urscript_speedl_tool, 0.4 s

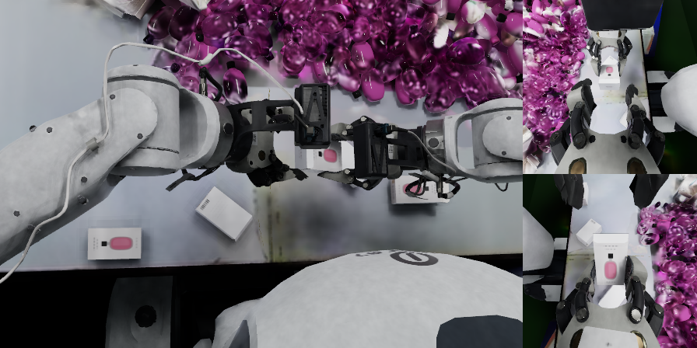R 247 728 118, -82 58 -2, -2 0 100, 51. L 187 661 115, 82 57 2, 2 0 -100, 56. Camera 857, 21 97 12, 98 -21 0

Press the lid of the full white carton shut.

speedl(in_tool([-0.002, 0.000, 0.000, 0.01, 0.00, 0.00]), a=5) # right
rq_move(155) # right
speedl(in_tool([0.007, -0.014, 0.015, 0.00, 0.00, 0.00]), a=5) # left
rq_move(136) # left
